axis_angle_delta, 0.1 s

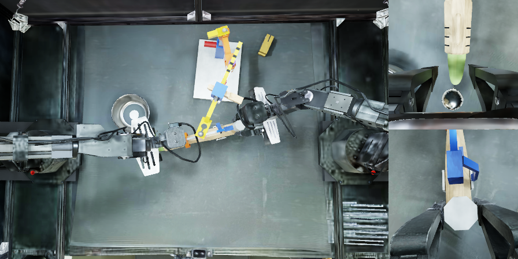R 68 -108 103, -23 70 -67, 97 25 -7, 28. L 13 128 66, 1 -16 -99, -97 -25 3, 39. Camera 1 -7 855, 8 2 -100, 0 -100 -2

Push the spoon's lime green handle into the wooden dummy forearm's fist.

right position: 0.0 0.0 -0.2; rotation: -0.98 -0.10 0.15 0.6; gripper: 0.0
left position: 0.1 -0.3 0.1; rotation: -0.87 -0.46 -0.20 0.5; gripper: 4.1
